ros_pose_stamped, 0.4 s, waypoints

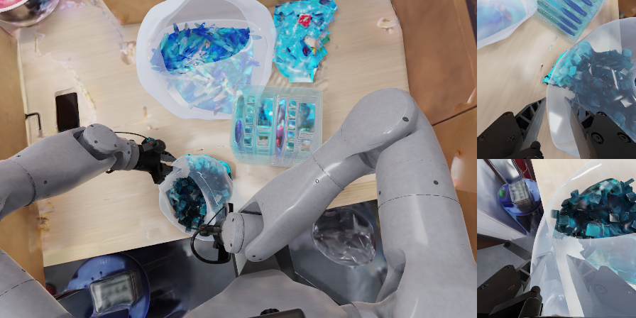R 168 92 46, 12 41 -91, 96 -27 0, 32. L 375 179 44, -6 -50 -86, -94 -26 21, 31. Camera 147 -37 856, 25 3 -97, -20 -98 -9
right_pose: {position: {x: 0.1676, y: 0.0919, z: 0.0457}, orientation: {x: -0.779, y: -0.589, z: -0.173, w: 0.130}}
right_gripper: {position: 0.0315}
left_pose: {position: {x: 0.3745, y: 0.1795, z: 0.0435}, orientation: {x: 0.782, y: -0.566, z: 0.128, w: 0.228}}
left_gripper: {position: 0.0312}

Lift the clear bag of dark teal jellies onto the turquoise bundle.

right_pose: {position: {x: 0.1664, y: 0.0917, z: 0.0276}, orientation: {x: -0.779, y: -0.590, z: -0.171, w: 0.130}}
right_gripper: {position: 0.0302}
left_pose: {position: {x: 0.3759, y: 0.1792, z: 0.0271}, orientation: {x: 0.782, y: -0.565, z: 0.129, w: 0.229}}
left_gripper: {position: 0.0298}
